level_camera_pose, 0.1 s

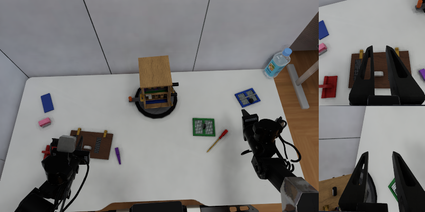R 316 754 312, 0 50 87, 26 84 -48, 32. L -278 698 204, -2 44 90, 98 18 -6, 19. Camera 879, -1 91 42, 100 1 0
R579689328500550587526584452032 L431674301498544590598518494019

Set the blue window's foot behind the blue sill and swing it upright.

R582690331503555583511583445032 L430674301498544590598518494018
